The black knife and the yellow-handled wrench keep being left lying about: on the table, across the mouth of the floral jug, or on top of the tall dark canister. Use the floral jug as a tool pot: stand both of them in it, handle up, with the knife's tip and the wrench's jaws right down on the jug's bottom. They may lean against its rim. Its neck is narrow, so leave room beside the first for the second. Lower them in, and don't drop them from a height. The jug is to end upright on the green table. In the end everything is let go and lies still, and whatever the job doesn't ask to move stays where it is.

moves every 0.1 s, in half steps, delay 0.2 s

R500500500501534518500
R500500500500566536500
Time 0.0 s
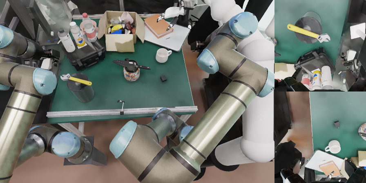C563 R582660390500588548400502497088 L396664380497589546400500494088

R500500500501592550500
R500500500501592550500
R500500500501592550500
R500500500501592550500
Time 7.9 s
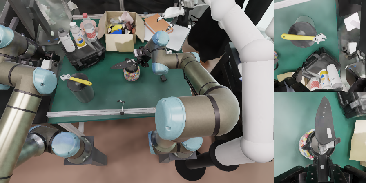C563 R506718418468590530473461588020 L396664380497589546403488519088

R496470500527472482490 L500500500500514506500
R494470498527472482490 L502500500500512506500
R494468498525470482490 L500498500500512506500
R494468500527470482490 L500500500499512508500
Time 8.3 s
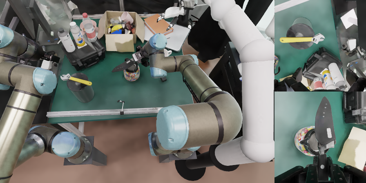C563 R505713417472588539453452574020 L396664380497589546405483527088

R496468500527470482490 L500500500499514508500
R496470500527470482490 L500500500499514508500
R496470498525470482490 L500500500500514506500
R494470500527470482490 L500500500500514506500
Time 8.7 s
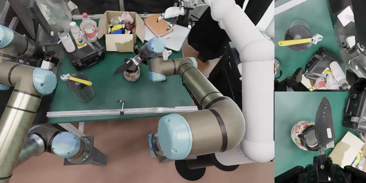C563 R504708417473583549435447555020 L396664380497589546408479534088

R494470498527470482490 L500500500500514506500
R494468500527470482490 L500500500500512506500
R496468498527472482490 L500500500500512506500
R494468500527470482490 L500500500500512506500
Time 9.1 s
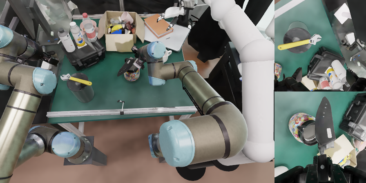C563 R503703417473578557421448532020 L396664380498589546413476542088

R494470498527470482490 L500500500499514508500
R494468500525470482490 L502500500499514508500
R496470498527472482490 L500500500499514508500
R496468500527470482490 L500498500500512506500
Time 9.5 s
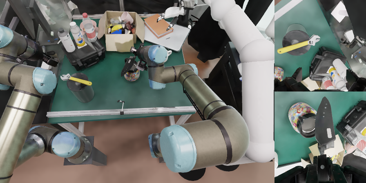C563 R502697417470571564411455508020 L396664380497589546418472549088

R494470498525472484490 L498498500500512506500
R496478500517480489490 L500498500500508504500
R496482498515484489490 L500500500500508504500
R498482500517482489490 L502500500500508504500
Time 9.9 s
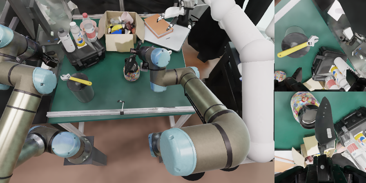C563 R501692417465564569407465485020 L396664380497589546423469556088

R498480498517482487490 L500500502500510504500
R498482500517482489490 L500500502500508504500
R498482498515484491490 L500500500500506504500
R498482500515484491490 L502498500502506504500
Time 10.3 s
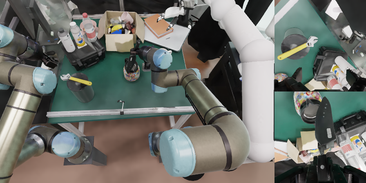C563 R501689417462559571408474472020 L396664380497589546427467560088

R498484498513486493490 L500498500502506504500
R498486500513488493490 L500500500500506502500
R498486500511488493490 L500500500500506502500
R498488500511490493490
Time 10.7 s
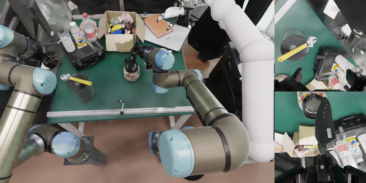C563 R500686416458555572410481462020 L396664380497589546430465562088

R498488500508490495490 L500498500500504502500
R498490500508492495490
R500490500506492494490 L500500500500504502500
R500492498506494496490
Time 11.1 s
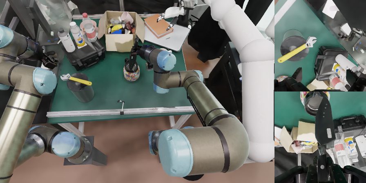C563 R500684416455553572412487455020 L396664380497589546432465564088

R500490500506494498490 L500500500500504502500
R498492500506494498490
R498492500506494496490 L500500500500504502500
R498494500506494496490
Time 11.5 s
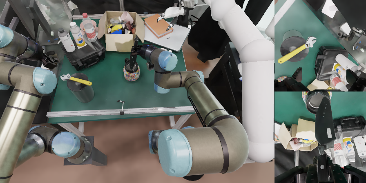C563 R500683416454551572413491451020 L396664380497589546433464565088

R500494500504496496490 L500498502500504502500
R500494500504496496490
R500494498504494496490 L500500500500504502500
R500492500506494496490
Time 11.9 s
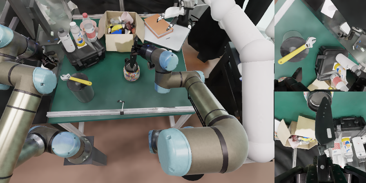C563 R499682416452550572415494448020 L396664380497589546434464566088

R500492500506494496490 L500500500500504502500
R498492500506494496490
R500494500504496496490
hold
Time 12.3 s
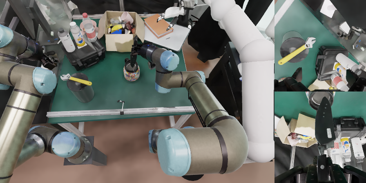C563 R499681416451549572417498445020 L396664380497589546436463567088

hold
hold
hold
R494500506
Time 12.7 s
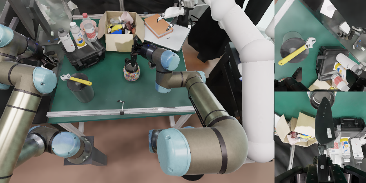C563 R499681416451549572417500444020 L396664380497589546436463568088

R489502511
R487504517500500498490
R489504519
R489504519498500496490
R487504519
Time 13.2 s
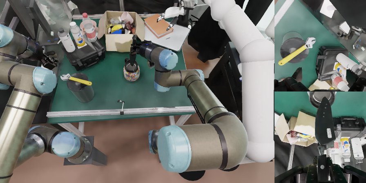C563 R497681418451549572418500443020 L396664380497589546436463568088

R487504517
R487506519500500498490
R489506519500500496490
R493504514
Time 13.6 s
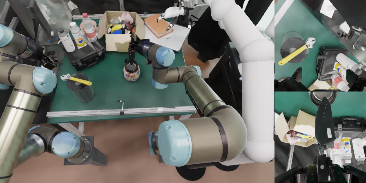C563 R495681421451550572418501443020 L396664380497589546436463568088

R498510506
R500518500
R500518500
R500520500
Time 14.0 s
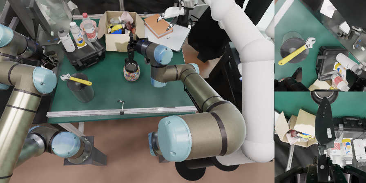C563 R494682423452550572418503443020 L396664380497589546436463568088

R500522500
R500522500
R500520500
R500522500
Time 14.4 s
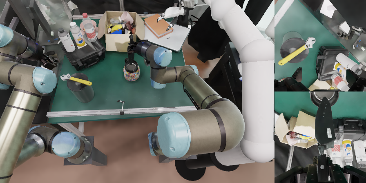C563 R494685423452550572418503443020 L396664380497589546436463568088

R500522500
R500520500
R500520500
R500520500
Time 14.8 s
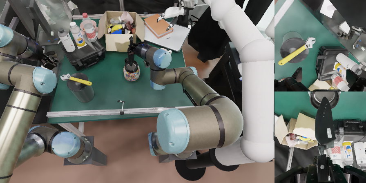C563 R494688423452550572418503443020 L396664380497589546436463568088

R500522500
R500522500
R500522500
R500520500
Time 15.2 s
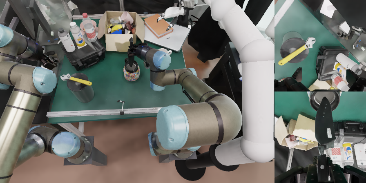C563 R494691423452550572418503443020 L396664380497589546436463568088

R500522498
R502520498
R502522498
R502522498500500502490
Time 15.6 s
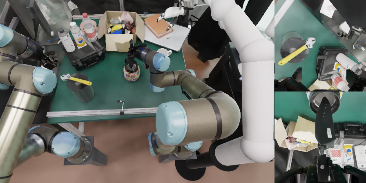C563 R494695423452550572418503443020 L396664380497589546436463568088

R502522496
R504520496
R504520496502500502490
R504520496
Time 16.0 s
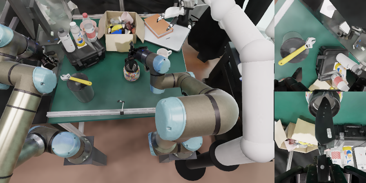C563 R494698423452550572418502443020 L396664380497589546436463568088

R504520494
R504520494502500502490
R504522494
R504522496
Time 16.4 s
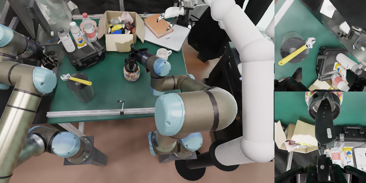C563 R495701422451549573418502443020 L396664380497589546436463568088

R504522494
R504520496502500502490
R504520496
R504522496
